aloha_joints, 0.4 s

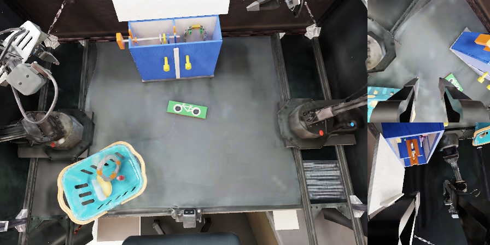R joints -74 -5 6 60 86 99, 282 -188 342, -19 84 -51, -98 -14 14, 36. L joints 36 -44 16 2 103 83, 106 347 340, 17 -20 -96, 64 -72 26, 27. Camera -182 14 814, 25 -1 -97, -5 -100 -1
[0.624, -0.768, 0.273, 0.044, 1.797, 1.451, 0.42, -1.295, -0.087, 0.100, 1.043, 1.505, 1.728, 0.56]

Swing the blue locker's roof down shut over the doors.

[0.624, -0.768, 0.273, 0.044, 1.797, 1.451, 0.42, -1.423, 0.028, 0.119, 1.251, 1.530, 1.658, 0.57]
